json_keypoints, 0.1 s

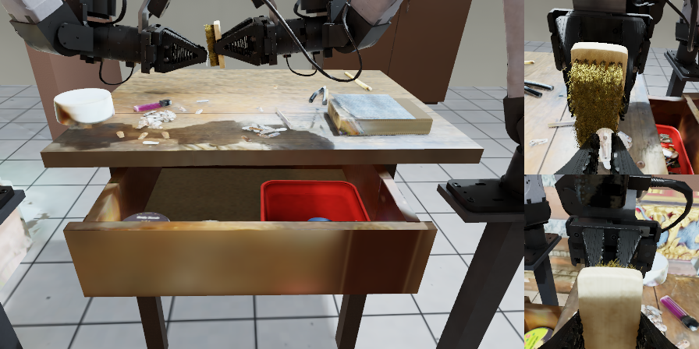R 254 27 154, -6 99 -11, 100 7 2, 31. L 248 63 139, 1 -99 -14, -100 -1 1, 10. Camera -409 1 279, 87 -7 -50, -6 -100 2
{"right": {"points": [261.8, -92.0, 167.9, 228.9, 25.3, 153.8, 279.6, 28.6, 155.0]}, "left": {"points": [247.5, 181.5, 155.4, 232.9, 62.5, 139.1, 263.4, 62.7, 138.8]}}

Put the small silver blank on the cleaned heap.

{"right": {"points": [257.4, -88.2, 161.6, 230.9, 28.7, 142.2, 268.7, 30.9, 140.9]}, "left": {"points": [247.5, 181.5, 155.3, 235.6, 62.5, 139.0, 260.5, 62.7, 138.6]}}
